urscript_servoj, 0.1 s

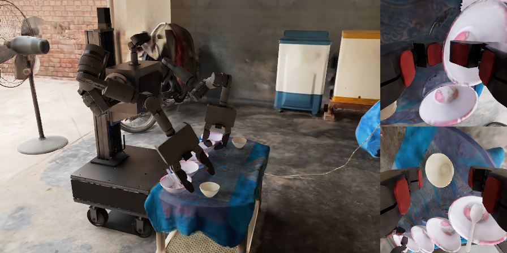R joints 40 50 -51 -102 -65 -36 -94, 513 -357 105, 36 31 -88, -58 -66 -47, 106. L joints -149 -102 140 -61 -48 112 21, 426 171 28, -17 -4 -98, -97 -17 17, 2. Camera 941 -1677 878, -32 88 -34, 94 34 0
servoj([0.6920, 0.8768, -0.8838, -1.7843, -1.1329, -0.6197, -1.6473]) # right
rq_move(0) # right
servoj([-2.5962, -1.7871, 2.4478, -1.0692, -0.8323, 1.9535, 0.3602]) # left
rq_move(250) # left

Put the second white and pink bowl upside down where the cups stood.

servoj([0.6911, 0.8749, -0.8904, -1.7880, -1.1364, -0.6185, -1.6442]) # right
rq_move(255) # left
